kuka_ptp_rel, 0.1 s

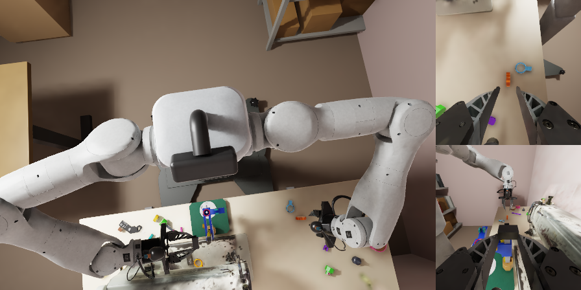R joints -148 21 107 -115 65 -33 37, 286 -80 205, 3 96 -27, 100 -3 2, 33. L joints 12 0 12 -109 -10 9 -64, 295 343 81, 0 -22 -98, -100 9 -2, 37. Camera 113 18 1047, -16 2 -99, 14 99 0

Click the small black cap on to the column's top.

R: PTP_REL {A1 -0.84, A2 0.69, A3 0.66, A4 0.03, A5 -0.30, A6 -0.20, A7 -0.66}
R: GRIP(0.0)
L: GRIP(37.7)
